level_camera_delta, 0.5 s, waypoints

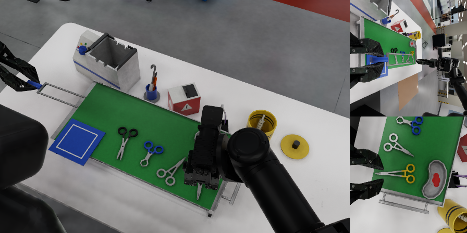R 72 893 376, 3 99 11, 98 -1 -20, 24. L -373 774 612, 82 42 -39, -43 1 -90, 14. Camera 1007, 0 83 55, 100 0 0

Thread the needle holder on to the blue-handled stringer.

R498530498499501500476 L500500500500500500486
